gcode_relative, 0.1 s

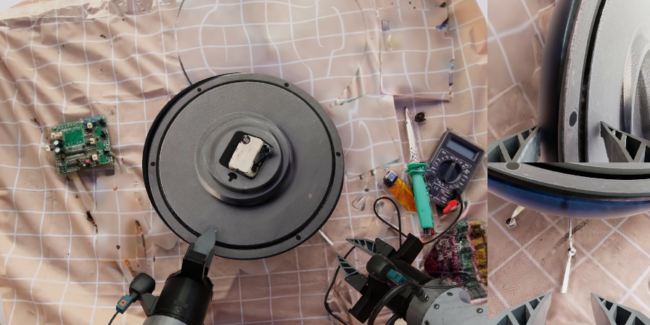R 251 -157 46, 42 48 -77, 76 -65 1, 25. L 265 50 75, 68 -25 -69, 66 -21 72, 38. Camera 302 -5 741, 13 1 -99, 0 -100 -1

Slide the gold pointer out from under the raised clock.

T1 G91 G1 X-2.7 Y9.3 Z-1.6 A-0.2 B-0.5 C-2.4 S24.0
T2 G91 G1 X0.0 Y0.0 Z0.0 A0.0 B0.0 C0.0 S9.9
